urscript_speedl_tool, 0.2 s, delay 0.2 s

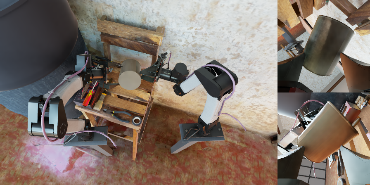R 18 703 466, -95 -9 29, 0 95 30, 87. L -104 705 460, 77 52 37, 5 -63 78, 87. Camera 868, 0 89 45, 100 0 0

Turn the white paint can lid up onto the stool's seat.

speedl(in_tool([0.001, -0.003, 0.011, 0.29, -0.36, -1.27]), a=5) # right
rq_move(0) # right
speedl(in_tool([0.032, -0.017, 0.005, -0.55, -0.25, 1.17]), a=5) # left
rq_move(0) # left
